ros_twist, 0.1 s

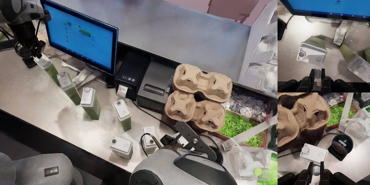R 273 -58 257, 48 -21 -85, -43 -90 -2, 18. L 392 617 257, -13 0 -99, 1 -100 0, 17. Camera 105 27 906, 41 18 -89, 41 -91 0

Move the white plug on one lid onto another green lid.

right_twist: {linear: {x: -0.061, y: 0.175, z: -0.015}, angular: {x: 0.01, y: 0.05, z: 0.08}}
right_gripper: {position: 0.000}
left_twist: {linear: {x: 0.012, y: 0.070, z: -0.014}, angular: {x: -0.01, y: 0.01, z: 0.04}}
left_gripper: {position: 0.000}
